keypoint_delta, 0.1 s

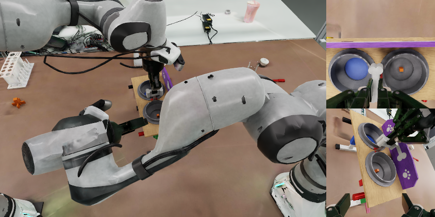R -91 599 398, 52 58 63, 77 -63 -5, 88. L -37 590 560, -1 100 0, 25 0 -97, 12. Camera 857, 0 79 62, 100 0 0

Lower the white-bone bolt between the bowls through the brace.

R500500500 L499515501501501510507501488
